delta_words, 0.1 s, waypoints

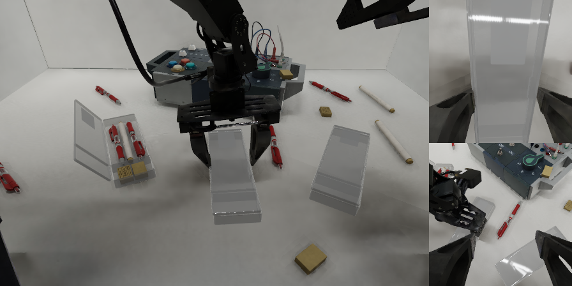R 174 57 316, -41 69 59, 86 9 49, 68. L 27 277 335, 8 100 1, 100 -8 6, 66. Camera 312, 0 59 81, 100 0 0

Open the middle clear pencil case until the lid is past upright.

R up 1 tipaway 0 L left 10 up 12 near 1 tipaway 1 tipright 14 close 10
